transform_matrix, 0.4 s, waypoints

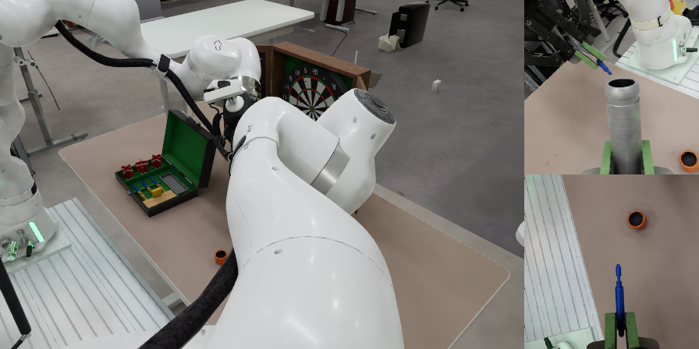R 283 -264 190, -20 48 -86, 91 -23 -34, 5. L 368 -119 215, -57 -67 -47, -65 72 -24, 22. Camera -81 -697 720, 54 61 -58, 75 -66 0
right matrix: 0.356 0.913 -0.199 0.283 0.850 -0.227 0.476 -0.264 0.389 -0.339 -0.857 0.190; gripper: 0.005
left matrix: -0.502 -0.649 -0.572 0.368 -0.164 0.720 -0.674 -0.119 0.850 -0.245 -0.467 0.215; gripper: 0.022

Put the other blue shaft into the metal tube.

right matrix: 0.623 0.757 -0.197 0.283 0.710 -0.442 0.548 -0.252 0.328 -0.481 -0.813 0.214; gripper: 0.000
left matrix: -0.501 -0.650 -0.571 0.368 -0.165 0.720 -0.674 -0.119 0.849 -0.244 -0.468 0.215; gripper: 0.000
